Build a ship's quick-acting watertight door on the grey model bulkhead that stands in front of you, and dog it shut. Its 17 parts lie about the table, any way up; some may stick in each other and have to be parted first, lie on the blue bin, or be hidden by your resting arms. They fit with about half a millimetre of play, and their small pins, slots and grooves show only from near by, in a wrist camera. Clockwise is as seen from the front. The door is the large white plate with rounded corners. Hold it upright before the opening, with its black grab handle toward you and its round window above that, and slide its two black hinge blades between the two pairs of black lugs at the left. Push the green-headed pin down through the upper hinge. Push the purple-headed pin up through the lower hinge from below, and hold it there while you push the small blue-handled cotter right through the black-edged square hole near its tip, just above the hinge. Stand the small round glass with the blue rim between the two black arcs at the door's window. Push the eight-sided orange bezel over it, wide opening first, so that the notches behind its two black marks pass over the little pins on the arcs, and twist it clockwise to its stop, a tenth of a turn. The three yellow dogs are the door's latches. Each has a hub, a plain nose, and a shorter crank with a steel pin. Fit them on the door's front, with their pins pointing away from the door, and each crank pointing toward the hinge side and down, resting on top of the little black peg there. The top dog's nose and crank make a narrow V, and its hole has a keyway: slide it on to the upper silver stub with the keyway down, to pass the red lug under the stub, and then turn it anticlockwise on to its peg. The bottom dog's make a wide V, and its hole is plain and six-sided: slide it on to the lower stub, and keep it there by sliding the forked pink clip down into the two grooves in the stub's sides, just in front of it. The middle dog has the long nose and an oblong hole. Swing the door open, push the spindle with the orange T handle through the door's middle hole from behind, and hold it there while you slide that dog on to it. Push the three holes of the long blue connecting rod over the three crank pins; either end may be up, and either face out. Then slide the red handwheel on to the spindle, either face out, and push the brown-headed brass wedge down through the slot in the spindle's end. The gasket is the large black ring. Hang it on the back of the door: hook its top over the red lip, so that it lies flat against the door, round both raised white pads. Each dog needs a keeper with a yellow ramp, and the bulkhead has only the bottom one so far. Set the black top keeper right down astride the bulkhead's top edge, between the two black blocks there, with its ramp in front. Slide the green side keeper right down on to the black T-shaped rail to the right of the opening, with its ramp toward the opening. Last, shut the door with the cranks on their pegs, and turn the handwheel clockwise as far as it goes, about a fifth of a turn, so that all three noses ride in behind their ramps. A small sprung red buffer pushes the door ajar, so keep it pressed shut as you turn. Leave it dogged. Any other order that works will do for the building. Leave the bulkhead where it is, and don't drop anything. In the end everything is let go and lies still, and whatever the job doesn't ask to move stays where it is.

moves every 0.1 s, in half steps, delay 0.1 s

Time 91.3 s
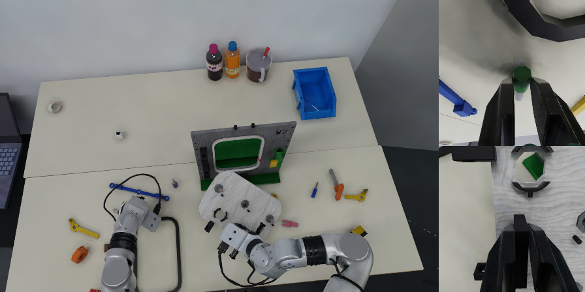C564 R504731306457564564558466574010e567690281 L423755318459590514464498407013e441697268

R484464543529524533491
R486462545531526533491
R486462545529528533491
R488462545529528533491
